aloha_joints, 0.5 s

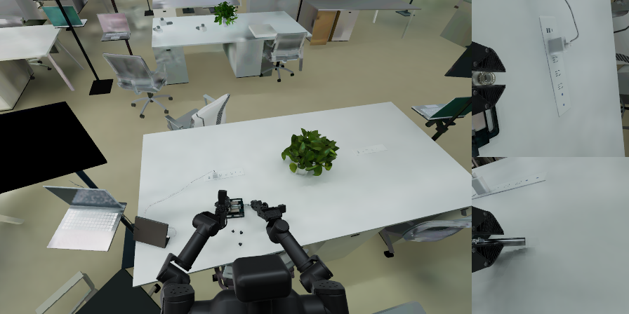R joints -27 -15 33 -74 -128 -11 -37, 623 -78 34, 67 34 -67, -70 -3 -71, 12. L joints -31 20 -37 -88 51 40 36, 638 105 100, 81 -8 -57, -10 -99 0, 18. Camera -50 78 1301, 65 -3 -76, -3 -100 2
[-0.545, 0.342, -0.637, -1.538, 0.883, 0.697, 0.622, 0.17, -0.476, -0.264, 0.580, -1.300, -2.231, -0.187, -0.646, 0.11]

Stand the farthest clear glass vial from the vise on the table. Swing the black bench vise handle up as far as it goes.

[-0.547, 0.344, -0.637, -1.539, 0.883, 0.695, 0.620, 0.00, -0.539, -0.092, 0.810, -1.268, -1.949, -0.736, -0.752, 0.07]
